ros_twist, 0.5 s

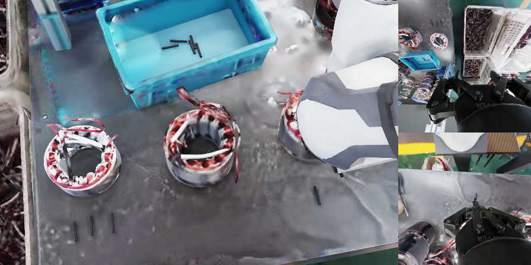R 261 -264 100, -17 -1 -99, 2 100 -1, 4. L 348 353 394, 47 0 -88, 2 100 1, 88. Camera -1 4 856, 44 -8 -89, -25 -97 -3

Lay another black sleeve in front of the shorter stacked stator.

right_twist: {linear: {x: -0.005, y: -0.002, z: -0.103}, angular: {x: 0.00, y: 0.01, z: -0.02}}
right_gripper: {position: 0.000}
left_twist: {linear: {x: 0.000, y: 0.000, z: 0.000}, angular: {x: 0.00, y: 0.00, z: 0.00}}
left_gripper: {position: 0.088}
